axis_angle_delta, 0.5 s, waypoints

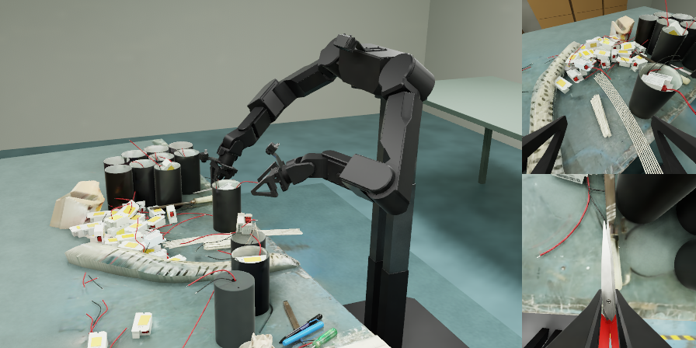R 443 -303 68, 45 5 -89, 18 -98 4, 15. L 405 71 201, 78 -45 -44, -50 -87 0, 98. Camera 965 1698 866, -31 -89 -34, -94 33 0

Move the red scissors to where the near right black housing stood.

right position: 0.7 -1.6 0.6; rotation: 0.08 -0.04 -1.00 23.8; gripper: 0.0
left position: 0.0 0.0 0.0; gripper: 10.0
